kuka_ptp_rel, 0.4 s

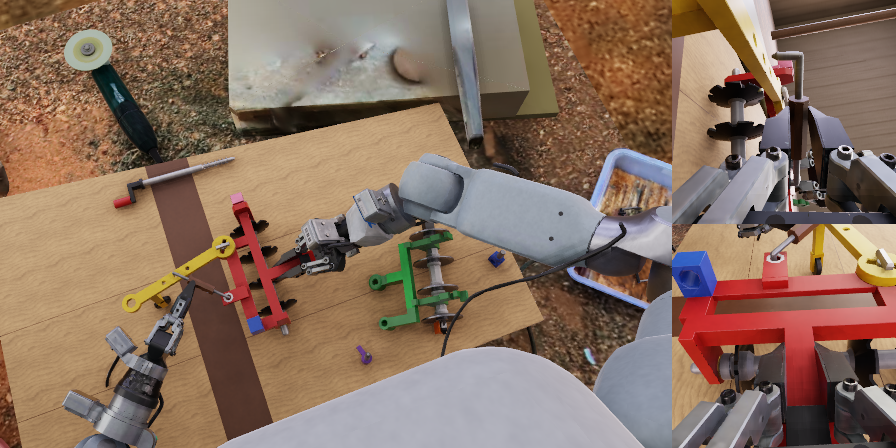R joints -35 49 -34 80 25 7 -46, 373 9 204, 0 87 -50, 100 0 0, 18. L joints 79 -54 -7 -76 -94 15 49, 390 148 233, 73 -69 1, -12 -11 99, 12. Camera 101 9 1213, 30 -11 -95, -35 -94 0

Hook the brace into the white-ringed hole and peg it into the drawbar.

R: GRIP(0.0)
L: PTP_REL {A1 -0.12, A2 -0.52, A3 0.06, A4 0.71, A5 -2.52, A6 2.68, A7 -0.49}
L: GRIP(0.0)
